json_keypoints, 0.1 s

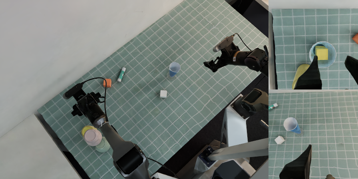R 254 -286 198, 55 0 -83, 0 -100 0, 100. L 480 285 130, 31 -1 -95, -2 -100 0, 60. Camera 150 282 1161, 22 -19 -96, -65 -76 0
{"right": {"points": [187.6, -286.6, 297.9, 253.9, -226.1, 198.2, 254.4, -345.9, 197.8]}, "left": {"points": [442.5, 286.4, 244.5, 478.9, 245.3, 130.6, 480.8, 325.1, 130.4]}}

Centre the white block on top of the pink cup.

{"right": {"points": [187.4, -286.6, 297.9, 253.7, -225.8, 198.3, 254.2, -346.2, 197.8]}, "left": {"points": [430.3, 241.8, 257.9, 464.1, 196.3, 144.6, 474.5, 277.2, 144.6]}}
